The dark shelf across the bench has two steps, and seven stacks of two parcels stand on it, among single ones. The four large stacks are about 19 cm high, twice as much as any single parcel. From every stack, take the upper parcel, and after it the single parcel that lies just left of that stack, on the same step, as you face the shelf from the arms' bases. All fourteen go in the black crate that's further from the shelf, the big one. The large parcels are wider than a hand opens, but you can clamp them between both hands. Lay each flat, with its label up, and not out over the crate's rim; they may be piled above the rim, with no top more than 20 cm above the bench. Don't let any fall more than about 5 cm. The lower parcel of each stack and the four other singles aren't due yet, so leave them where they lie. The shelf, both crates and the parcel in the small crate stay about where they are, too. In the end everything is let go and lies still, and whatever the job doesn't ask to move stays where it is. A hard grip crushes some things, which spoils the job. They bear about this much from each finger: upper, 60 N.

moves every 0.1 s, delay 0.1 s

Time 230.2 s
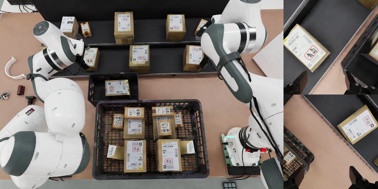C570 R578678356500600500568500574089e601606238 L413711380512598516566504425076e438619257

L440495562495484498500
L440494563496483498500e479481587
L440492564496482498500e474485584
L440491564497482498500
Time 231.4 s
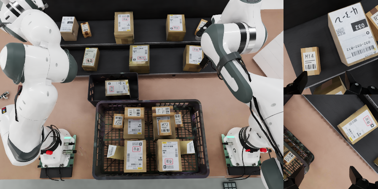C570 R578678356500600500568500574089e601606238 L356709435509598519595498468076e418621323

L475521523497492504500
L487521513498494504500
L494509509500496503500
L496497509501497503500
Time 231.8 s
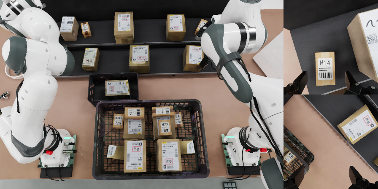C570 R578678356500600500568500574089e601606238 L351720438506599515596498473076e413627331

L496488509502497502500
L497484509502497501500
L496484509502497501500
L496484508502497501500
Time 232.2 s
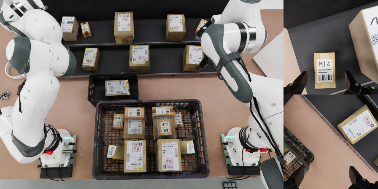C570 R578678356500600500568500574089e601606238 L351720439505599515596499473076e414629331

L496486507
L497490504
L498495501
L499499499
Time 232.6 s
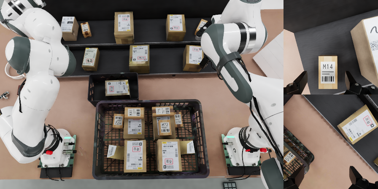C570 R578678356500600500568500574089e601606238 L350717441504598517597500476076e413628331

L500500498
L500501498
L500501498
L500501498
L500501498
L500501498
L501501498
L501500498
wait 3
